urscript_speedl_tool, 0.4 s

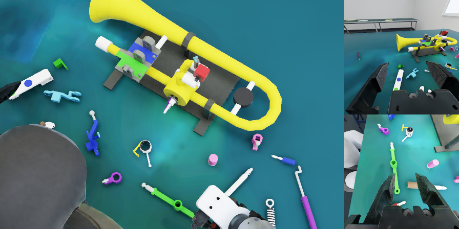R 64 886 148, -50 72 49, 64 -7 77, 41. L -329 773 390, 68 27 68, 72 -3 -70, 82. Camera 949, 0 93 36, 100 0 0

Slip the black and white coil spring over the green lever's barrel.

speedl(in_tool([-0.036, -0.030, 0.005, 0.17, 0.03, -0.05]), a=5) # right
rq_move(131) # right
speedl(in_tool([0.000, 0.000, 0.000, 0.00, 0.00, 0.00]), a=5) # left
rq_move(0) # left
